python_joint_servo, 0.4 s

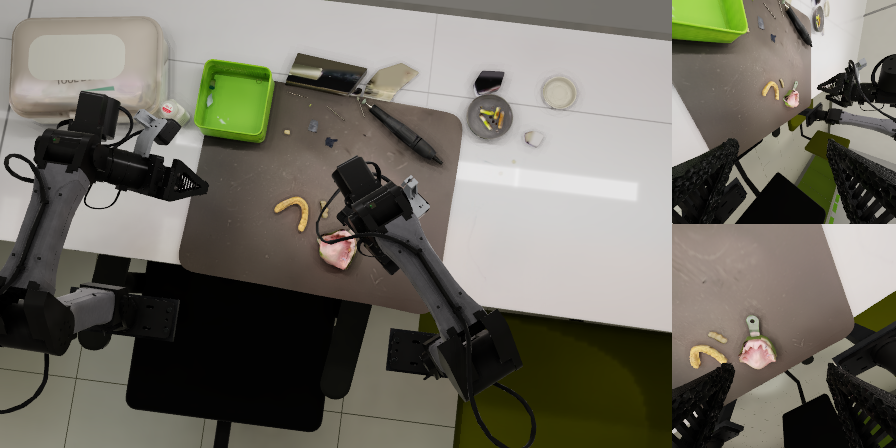R joints 38 88 69 -74 0 78, 194 -153 127, -5 -4 -100, -64 -77 6, 93. L joints -1 81 66 -72 50 7, 235 176 201, 0 -76 -65, -17 -64 75, 93. Camera 49 -103 1337, 13 2 -99, 13 -99 0
right.servo_j([0.671, 1.544, 1.206, -1.289, 0.002, 1.363])
right.gripper.move(0.093)
left.servo_j([-0.023, 1.415, 1.148, -1.260, 0.871, 0.119])
left.gripper.move(0.093)

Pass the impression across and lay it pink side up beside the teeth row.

right.servo_j([0.672, 1.513, 1.204, -1.295, 0.009, 1.363])
right.gripper.move(0.094)
left.gripper.move(0.094)
